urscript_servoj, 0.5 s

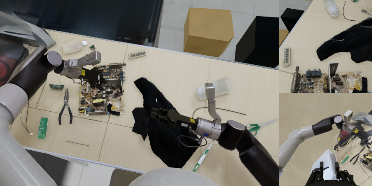R joints 38 49 -52 -113 104 26 24, 338 57 294, 5 99 10, 67 4 -74, 26. L joints 77 124 -43 -66 -68 -9 -58, 491 301 97, 19 -66 -73, -96 -28 0, 3. Camera 116 61 1036, 35 8 -93, 22 -98 0
servoj([0.6555, 0.8573, -0.9093, -1.9646, 1.8064, 0.4525, 0.4202]) # right
rq_move(161) # right
servoj([1.3384, 2.1701, -0.7515, -1.1515, -1.1940, -0.1486, -1.0046]) # left
rq_move(244) # left

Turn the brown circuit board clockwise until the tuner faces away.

rq_move(160) # right
servoj([1.3509, 2.1885, -0.7506, -1.1108, -1.1790, -0.2012, -1.0593]) # left
rq_move(255) # left
